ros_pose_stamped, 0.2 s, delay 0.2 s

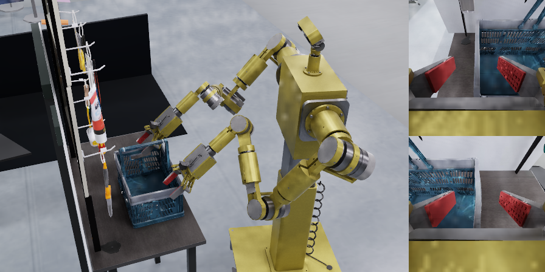R 656 -39 146, 74 19 -65, 25 -97 0, 75. L 556 236 148, 74 20 -64, 25 -97 0, 74. Base. Camera 561 1557 1283, -8 -82 -56, -99 10 0
right_pose: {position: {x: 0.6564, y: -0.0395, z: 0.1456}, orientation: {x: -0.900, y: -0.114, z: -0.417, w: 0.055}}
right_gripper: {position: 0.0753}
left_pose: {position: {x: 0.5555, y: 0.2360, z: 0.1478}, orientation: {x: -0.899, y: -0.115, z: -0.420, w: 0.055}}
left_gripper: {position: 0.0737}
base: {forward: 0.0000, left: 0.0000, turn_left: 0.000}

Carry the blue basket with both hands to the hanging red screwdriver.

right_pose: {position: {x: 0.6473, y: -0.0433, z: 0.1667}, orientation: {x: -0.900, y: -0.113, z: -0.417, w: 0.053}}
right_gripper: {position: 0.0826}
left_pose: {position: {x: 0.5453, y: 0.2335, z: 0.1691}, orientation: {x: -0.899, y: -0.118, z: -0.419, w: 0.052}}
left_gripper: {position: 0.0830}
